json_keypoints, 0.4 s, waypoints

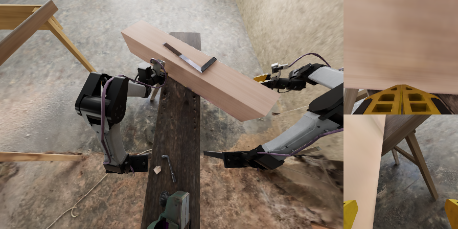R 438 -443 85, 48 75 -46, 68 -64 -35, 94. L 530 102 57, 70 -64 -33, -62 -77 18, 0. Camera 78 91 565, 32 -4 -95, -3 -100 3
{"right": {"points": [380.6, -533.4, 140.1, 398.8, -406.4, 105.2, 476.8, -480.1, 65.4]}, "left": {"points": [446.7, 178.2, 96.0, 524.1, 94.0, 58.3, 536.4, 109.3, 54.7]}}

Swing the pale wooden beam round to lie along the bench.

{"right": {"points": [377.3, -533.9, 134.5, 396.2, -405.1, 107.8, 472.9, -476.6, 62.0]}, "left": {"points": [448.5, 177.0, 94.6, 524.4, 89.2, 62.6, 537.5, 103.9, 59.6]}}
